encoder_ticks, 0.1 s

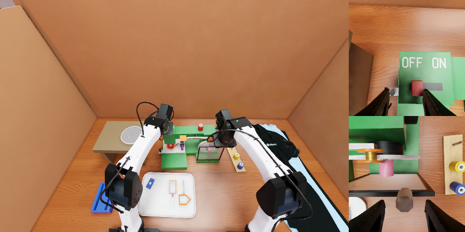R joints 16 104 101 -73 3 13, 379 -160 216, 26 0 -97, 3 -100 1, 44. L joints -17 106 102 -53 -13 -15, 461 147 246, 58 5 -82, 4 -100 -3, 37. Camera -41 52 863, 70 5 -71, 3 -100 -3
2227,3235,3199,1219,2086,2191,44,1853,3259,3209,1446,1903,1875,37

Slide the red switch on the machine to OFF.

2224,3255,3204,1233,2085,2187,44,1832,3228,3252,1397,1911,1857,36
